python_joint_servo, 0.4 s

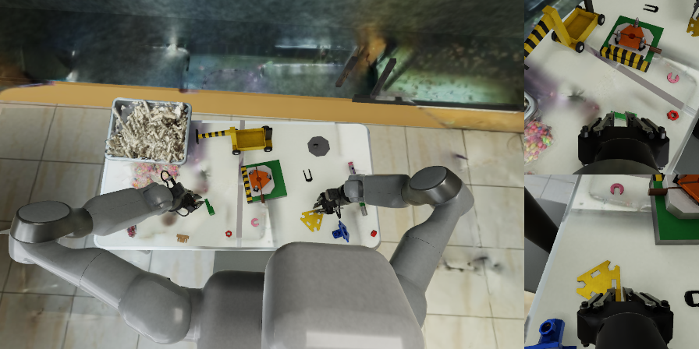R joints 22 56 -122 80 45 6 -22, 375 -183 26, -9 34 -94, 97 26 0, 17. L joints -31 -23 115 -102 -64 14 5, 367 285 129, 26 -34 -90, -79 -62 0, 23. Camera 70 47 1388, 32 0 -95, 5 -100 1
right.servo_j([0.385, 0.975, -2.125, 1.404, 0.779, 0.102, -0.380])
right.gripper.move(0.017)
left.servo_j([-0.549, -0.400, 2.004, -1.780, -1.119, 0.245, 0.088])
left.gripper.move(0.023)

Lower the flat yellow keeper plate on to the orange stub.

right.servo_j([0.381, 0.977, -2.122, 1.403, 0.780, 0.105, -0.375])
right.gripper.move(0.016)
left.servo_j([-0.563, -0.393, 2.011, -1.780, -1.111, 0.255, 0.095])
